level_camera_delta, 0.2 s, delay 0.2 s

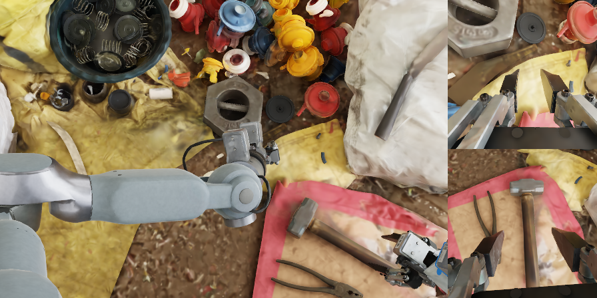R 307 1037 75, -45 85 27, 51 0 86, 59. L 97 1115 319, 27 81 52, 94 -34 5, 25. Camera 1222, 0 96 27, 100 0 0

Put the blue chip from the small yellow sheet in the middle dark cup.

R500500500500500500501 L595474450494505499499
